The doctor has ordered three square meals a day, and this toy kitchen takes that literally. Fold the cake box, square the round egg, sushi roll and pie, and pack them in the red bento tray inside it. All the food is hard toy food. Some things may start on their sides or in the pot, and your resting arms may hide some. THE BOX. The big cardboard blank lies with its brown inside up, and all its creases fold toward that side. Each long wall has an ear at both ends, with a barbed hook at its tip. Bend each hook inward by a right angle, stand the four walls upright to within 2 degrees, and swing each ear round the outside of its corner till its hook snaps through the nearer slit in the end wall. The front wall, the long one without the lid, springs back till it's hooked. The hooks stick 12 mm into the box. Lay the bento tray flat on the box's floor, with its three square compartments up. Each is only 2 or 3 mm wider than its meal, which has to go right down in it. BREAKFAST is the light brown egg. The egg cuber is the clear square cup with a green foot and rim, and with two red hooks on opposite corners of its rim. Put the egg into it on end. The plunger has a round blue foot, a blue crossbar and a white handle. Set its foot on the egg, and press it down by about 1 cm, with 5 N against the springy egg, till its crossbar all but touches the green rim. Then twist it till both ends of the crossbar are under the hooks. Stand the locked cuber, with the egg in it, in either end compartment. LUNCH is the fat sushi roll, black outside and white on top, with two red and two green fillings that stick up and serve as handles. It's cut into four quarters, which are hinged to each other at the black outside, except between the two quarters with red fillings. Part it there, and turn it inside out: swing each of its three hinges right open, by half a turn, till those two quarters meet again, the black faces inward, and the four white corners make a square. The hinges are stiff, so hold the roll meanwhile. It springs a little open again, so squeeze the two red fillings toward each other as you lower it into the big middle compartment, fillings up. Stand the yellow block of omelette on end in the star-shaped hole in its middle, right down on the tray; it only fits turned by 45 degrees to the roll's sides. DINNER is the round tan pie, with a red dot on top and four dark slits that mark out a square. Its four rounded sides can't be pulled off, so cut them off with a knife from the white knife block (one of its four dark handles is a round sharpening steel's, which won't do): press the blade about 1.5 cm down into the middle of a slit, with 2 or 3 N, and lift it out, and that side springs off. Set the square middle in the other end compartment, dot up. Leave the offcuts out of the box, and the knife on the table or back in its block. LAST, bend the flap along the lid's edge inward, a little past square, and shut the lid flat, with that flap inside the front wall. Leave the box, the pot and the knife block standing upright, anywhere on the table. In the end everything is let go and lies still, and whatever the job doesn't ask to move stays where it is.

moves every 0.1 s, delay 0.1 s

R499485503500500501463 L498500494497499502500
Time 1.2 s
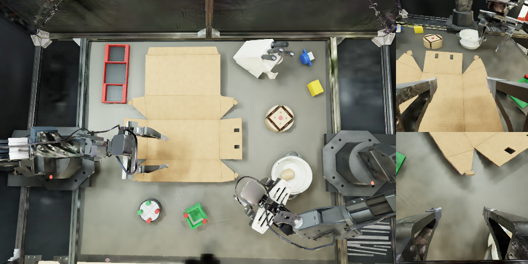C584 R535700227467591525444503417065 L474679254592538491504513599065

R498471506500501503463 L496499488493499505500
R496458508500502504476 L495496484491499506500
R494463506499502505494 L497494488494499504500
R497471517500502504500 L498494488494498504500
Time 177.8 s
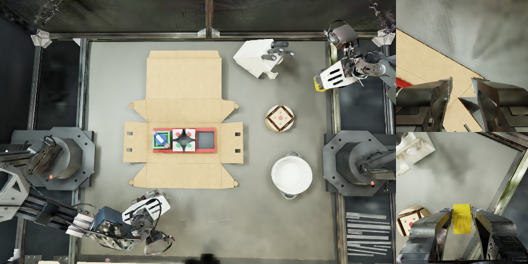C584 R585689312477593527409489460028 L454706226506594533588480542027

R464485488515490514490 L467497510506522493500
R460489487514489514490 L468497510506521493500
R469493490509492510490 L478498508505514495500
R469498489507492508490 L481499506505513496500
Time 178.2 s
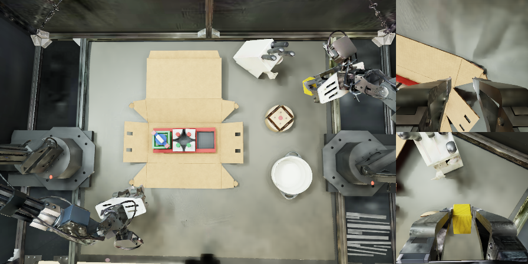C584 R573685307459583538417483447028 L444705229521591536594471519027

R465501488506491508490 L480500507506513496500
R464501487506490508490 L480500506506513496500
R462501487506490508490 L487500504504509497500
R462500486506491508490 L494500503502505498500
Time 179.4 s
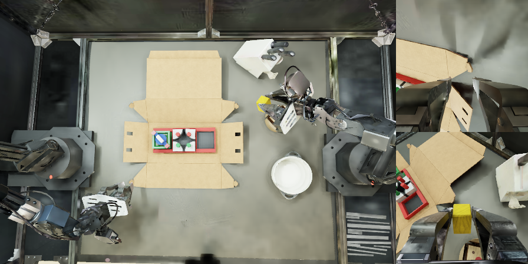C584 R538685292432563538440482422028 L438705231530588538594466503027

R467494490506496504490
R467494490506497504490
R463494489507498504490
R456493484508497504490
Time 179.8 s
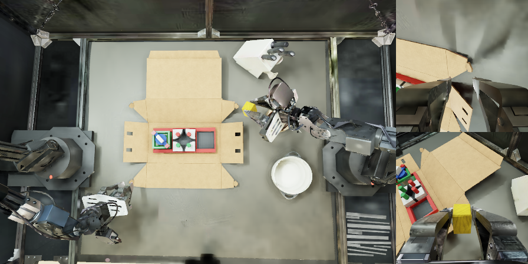C584 R528685288428558539445487418028 L438705231530588538594466503027

R468493489506498504490
R468494489506500504490
R463494489508501504490
R456493483509500505490
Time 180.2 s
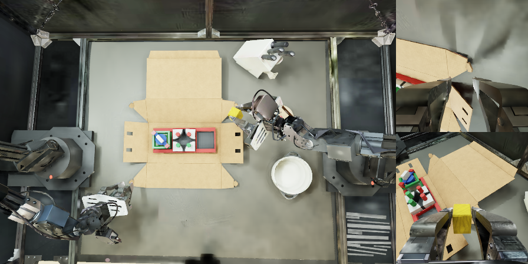C584 R517684284426552543446493416028 L438705231530588538594466503027

R468494487506500504490
R468493488507501504490
R463493487509502504490
R457492482510502505490
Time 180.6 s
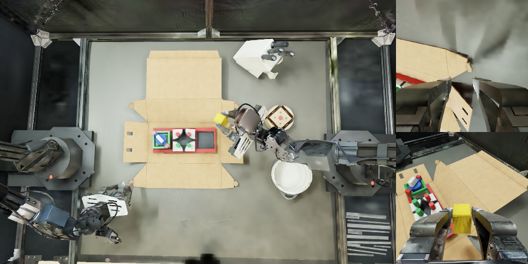C584 R507684280426546548445499416028 L438705231530588538594466503027

R468492486507502504490
R469491487507504505490
R464491486508506505490
R458490481509506506490
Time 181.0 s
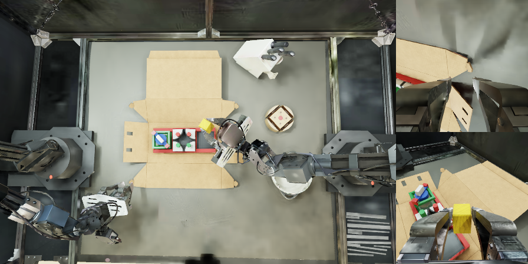C584 R496684276427539556441505420028 L438705231530588538594466503027

R469491484506503505490
R471493486506505505490
R471496488506507505490
R471496485506507505490
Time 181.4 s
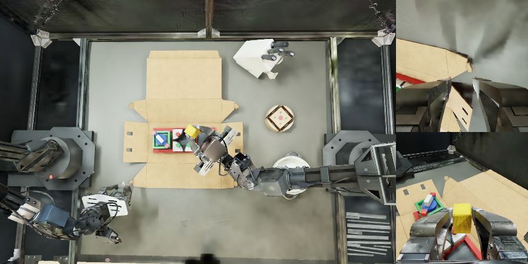C584 R487685272430532564435510425028 L438705231530588538594466503027

R474495485505505505490
R479493489504504504490
R486491492502502504490
R492491495501501503490
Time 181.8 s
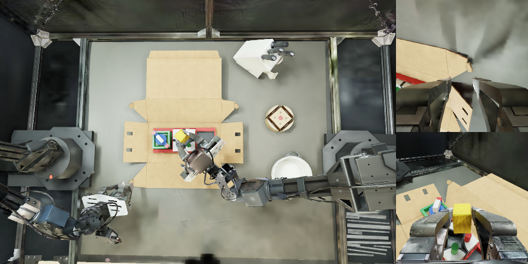C584 R481686268434528570431513429028 L438705231530588538594466503027

R493490495500500503490
R494490495500499503490
R495494495500499503490
R496497495500499503490
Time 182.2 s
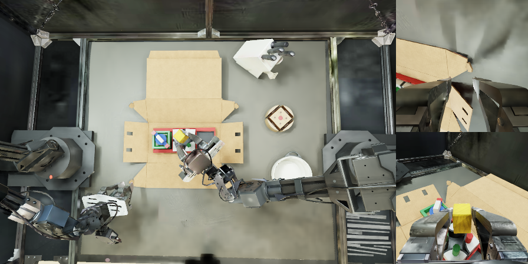C584 R481686268434527570430513429028 L438705231530588538594466503027

R496500495
R497502496
R497501496
R498501497
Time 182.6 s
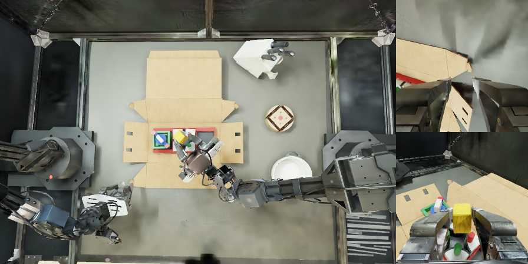C584 R480688268434527570430512429028 L438705231530588538594466503027

R499502497
R499504497
R499501498
R499500497
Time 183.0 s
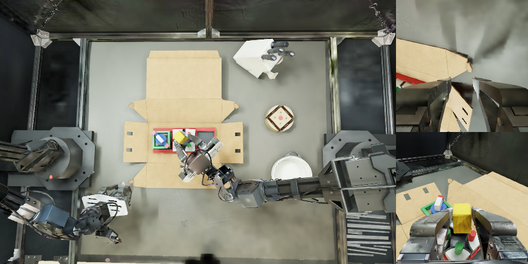C584 R480689268434527570430511429028 L438705231530588538594466503027

R499499497
R499498497
R499498497
R499497498
R500498498
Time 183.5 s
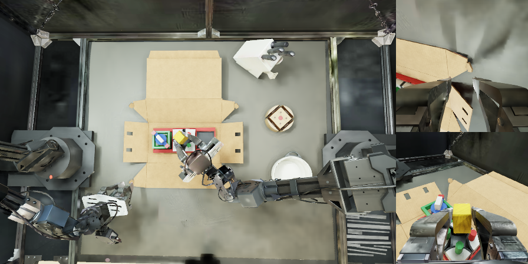C584 R480689268433526570430511429028 L438705231530588538594466503027

R500498498
hold
hold
hold
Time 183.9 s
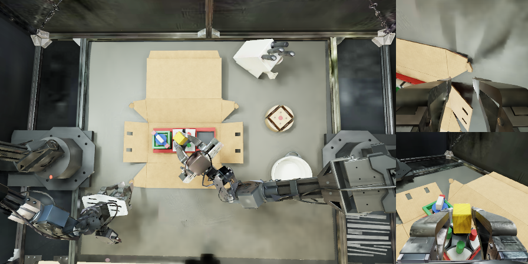C584 R480689267433526569431511429028 L438705231530588538594466503027

hold
R498497499
R496496499500500502490
R498505500
R501513500500500500490
R502514500
R503514501
R502515501
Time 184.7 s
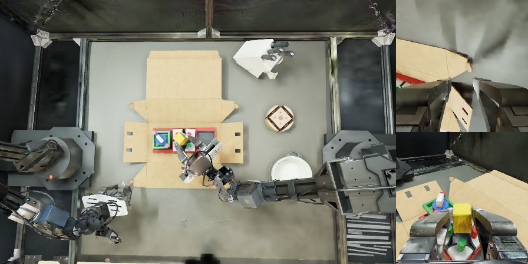C584 R480692267433526569431510429028 L438705231530588538594466503027

R502512500
R499509501
R496506499500500501490
R496505500
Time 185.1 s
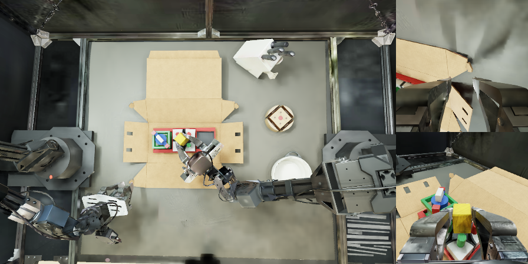C584 R480696267433526569431511429028 L438705231530588538594466503027

R497504501
R498505501500501503490
R499505501500500505490
R501505501500500506490
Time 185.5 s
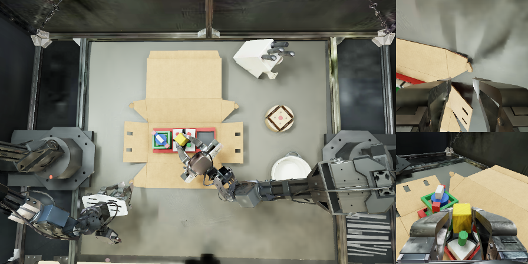C584 R480697267432523569430508429028 L438705231530588538594466503027

R503505501501500507490
R504506502501500508490
R504506501501500507490
R504505502501500506490
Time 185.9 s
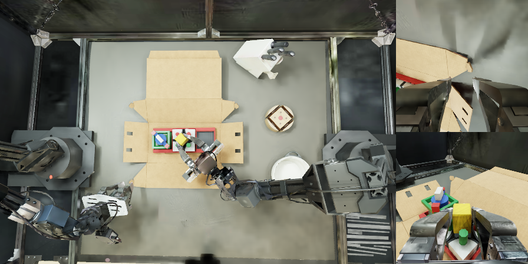C584 R481697267430516569430500429028 L438705231530588538594466503027

R503504501
R503505502
R502505502
R501504501
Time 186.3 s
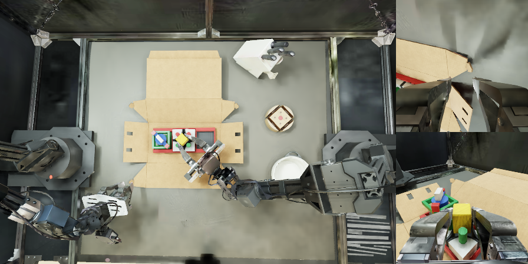C584 R481698267429513569430498428028 L438705231530588538594466503027

R501503501
R501503502
R501504501
R501504501
R501504501
R501503501
R501503502
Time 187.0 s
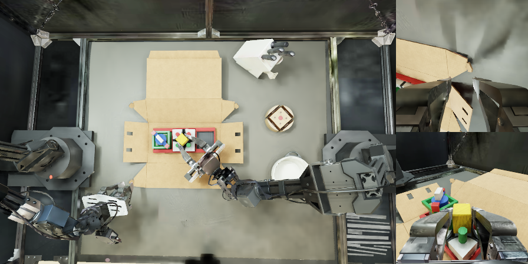C584 R481698267429513569430499428028 L438705231530588538594466503027

R501503502
R501503501
R501502502
hold
R501503501
R500502500
hold
R501502500
R501502501
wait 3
R500501500500500500514
R500501500500500500509
R500501501500501499506
hold
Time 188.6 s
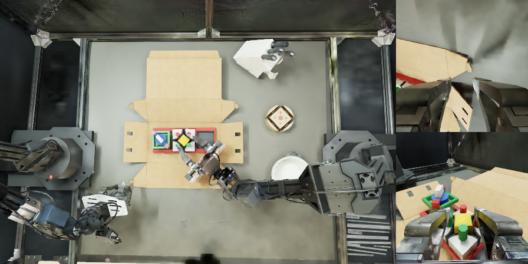C584 R481699267429514569431499428037 L438705231530588538594466503027

hold
R500498501
R500498501
hold
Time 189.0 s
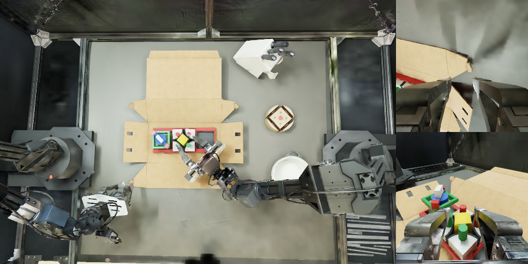C584 R482699267429514569430499429037 L438705231530588538594466503027

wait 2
R500498501
hold
R501480501499499502500
R502462501498499504500
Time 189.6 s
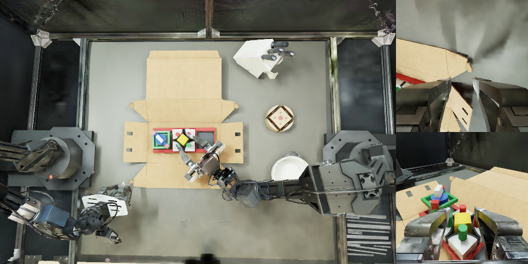C584 R482699267430515570430499429037 L438705231530588538594466503027

R501446500494493506500
R499439497490486506500
R502437500488482505500
R506436502488480504500
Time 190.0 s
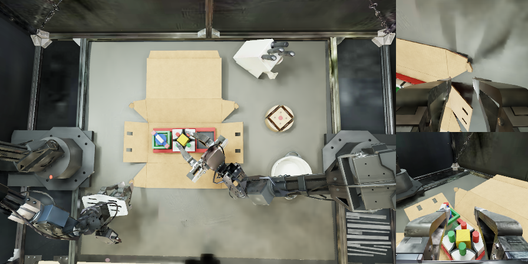C584 R483681268422519559438487422037 L438705231530588538594466503027

R519444511490482501484
R531451518491484499484
R535470522493488496491
R535484522496491493500
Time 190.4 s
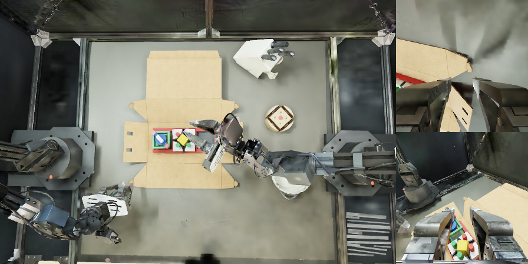C584 R491664275413526542453476415022 L438705231530588538594466503027

R534495520497493491500
R522497512499495494500
R522499513499497494500
R525501516498497492500
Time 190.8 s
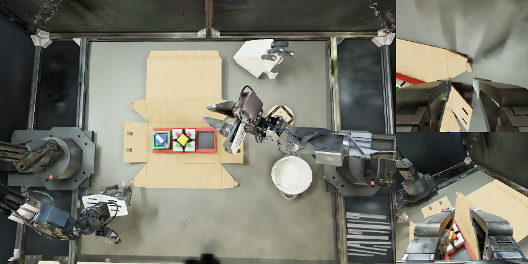C584 R501663282413535536455477414022 L438705231530588538594466503027

R531501522498498491500
R522500517499499493500
R522500516500499492500
R525499517499499491500
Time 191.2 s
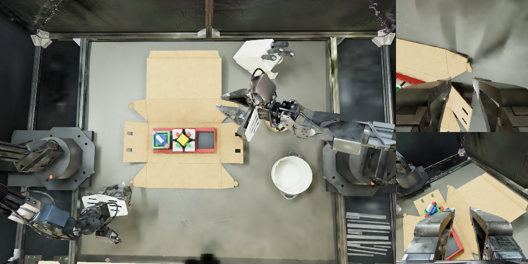C584 R510663288417544533454478414022 L438705231530588538594466503027

R531498525499501489500
R520498518500501493500
R519498517501501491500
R522497519500501489500
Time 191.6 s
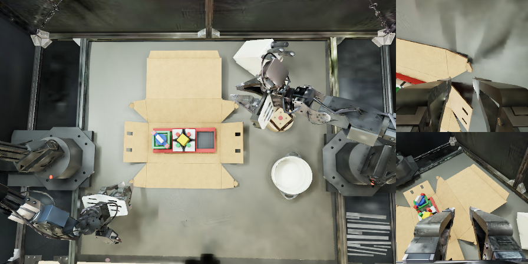C584 R519664295422554533451481415022 L438705231530588538594466503027

R529496527500502487500
R520496521501502492500
R520496519501502491500
R523497520500503488500
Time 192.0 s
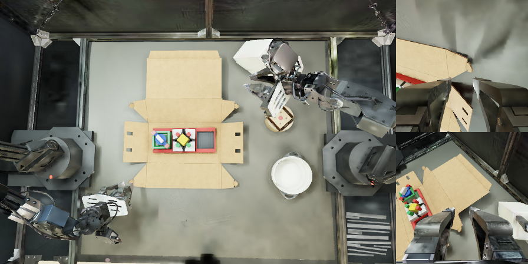C584 R528664302431564534446487417022 L438705231530588538594466503027

R526497525499504487500
R528499527499505485500
R528503527498506483500
R522504522498505486500
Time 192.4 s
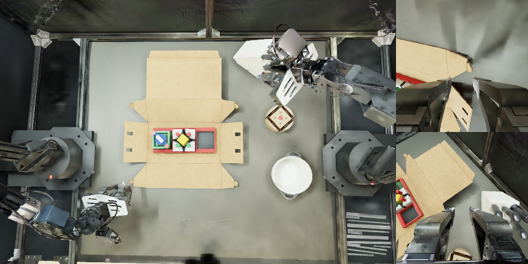C584 R539664310446576536439495421022 L438705231530588538594466503027

R519504520498504487500
R516501518499504489500
R514500517499504490500
R512500515499503492500
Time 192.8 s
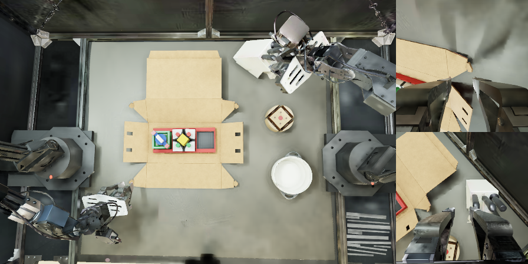C584 R546665315459583537435501424022 L438705231530588538594466503027

R509499513499503493500
R506499510500502495500
R502502507500501497500
R499504504
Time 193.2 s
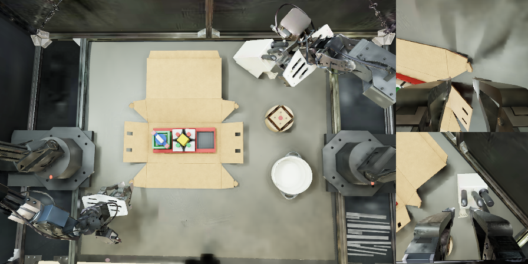C584 R549665318465586536433504426022 L438705231530588538594466503027

R499506504
R499507504
R500510502
R500510501
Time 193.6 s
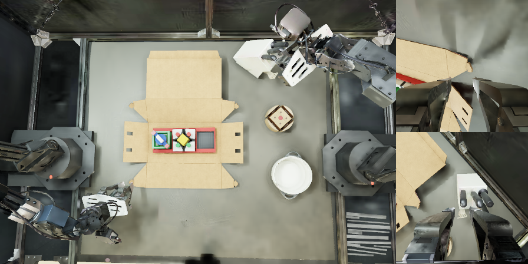C584 R549666318465586537433504426022 L438705231530588538594466503027

R500508501
R500506502
R499504502
R500505502
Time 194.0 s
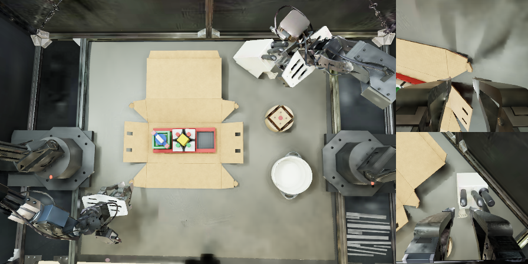C584 R549667318465586537433504426022 L438705231530588538594466503027

R499504502
R499503502
hold
hold
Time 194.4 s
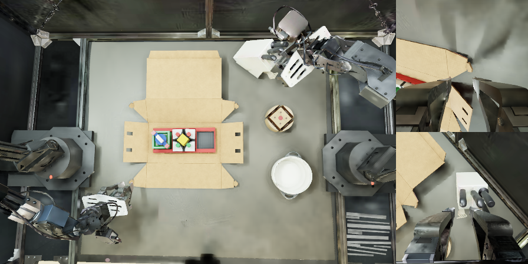C584 R549668318466587536433505426022 L438705231530588538594466503027

hold
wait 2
R497506503
R494512506
R495512505
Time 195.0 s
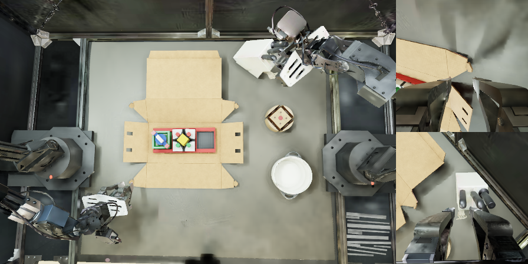C584 R548670319465586537433505426022 L438705231530588538594466503027

R496512504
R497512503
R497512503
R499509502
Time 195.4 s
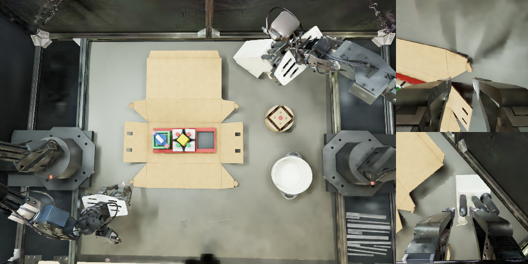C584 R546673321465586537433505426022 L438705231530588538594466503027

R499508502
R500507502
R500509501
R500508501
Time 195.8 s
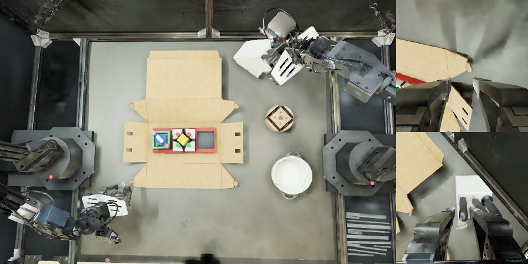C584 R545675322465586537433505426022 L438705231530588538594466503027

R500509501
R501507501
R501505499
R501503499
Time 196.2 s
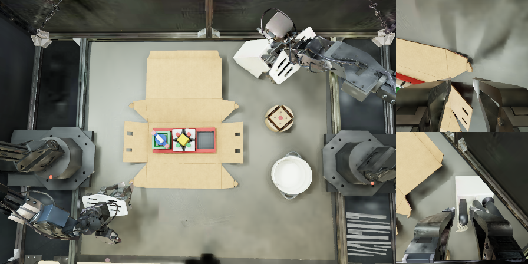C584 R545677323465586537433505426022 L438705231530588538594466503027

R502502499
R502502499
R502502498
R501501498
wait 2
